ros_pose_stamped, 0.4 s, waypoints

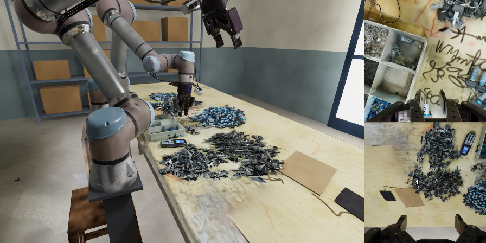R 375 -395 425, 47 0 -88, 1 100 0, 87. L 401 27 70, -7 -2 -100, 95 31 -7, 36. Camera -13 -960 447, 36 86 -37, 92 -38 0
right_pose: {position: {x: 0.3745, y: -0.3949, z: 0.4252}, orientation: {x: 0.005, y: 0.970, z: -0.001, w: 0.244}}
right_gripper: {position: 0.0872}
left_pose: {position: {x: 0.4011, y: 0.0272, z: 0.0698}, orientation: {x: -0.585, y: -0.810, z: 0.028, w: 0.022}}
left_gripper: {position: 0.0359}

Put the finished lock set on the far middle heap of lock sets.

left_pose: {position: {x: 0.4050, y: -0.0170, z: 0.0372}, orientation: {x: -0.589, y: -0.808, z: 0.001, w: 0.003}}
left_gripper: {position: 0.0365}
